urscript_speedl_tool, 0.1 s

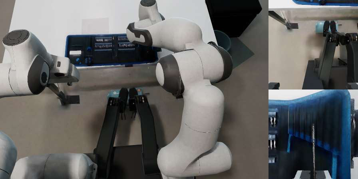R 62 903 660, 3 100 0, 100 -3 6, 6. L -317 687 298, 1 100 -5, 100 -1 5, 78. Camera 983, -1 93 37, 100 1 0

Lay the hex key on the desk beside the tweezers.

speedl(in_tool([-0.013, 0.273, 0.020, 0.03, 0.03, -0.02]), a=5) # right
rq_move(249) # right
speedl(in_tool([0.000, 0.000, 0.000, 0.00, 0.00, 0.00]), a=5) # left
rq_move(0) # left
